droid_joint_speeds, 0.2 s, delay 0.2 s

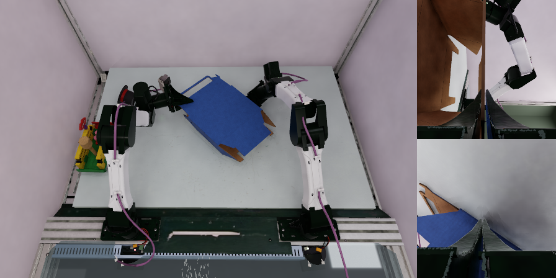R joints 9 145 117 -33 -23 61, 553 -124 12, 40 45 -80, -58 -55 -60, 0. L joints -3 135 77 58 70 -90, 477 110 123, 29 -96 -1, 2 0 100, 2. Camera -163 11 941, 49 3 -87, 0 -100 -3

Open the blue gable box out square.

[0.00, 0.00, 0.00, 0.00, 0.00, 0.00, 1.00, 0.00, 0.01, 0.02, 0.00, 0.01, 0.00, 1.00]
